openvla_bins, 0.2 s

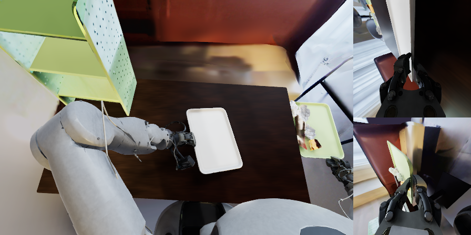R 747 195 904, 5 -61 79, -3 79 61, 5. L 69 101 827, 72 12 69, -67 40 62, 5. Camera 866, 3 -39 -92

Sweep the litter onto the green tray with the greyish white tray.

128 128 128 128 128 128 0 121 136 143 128 131 126 0
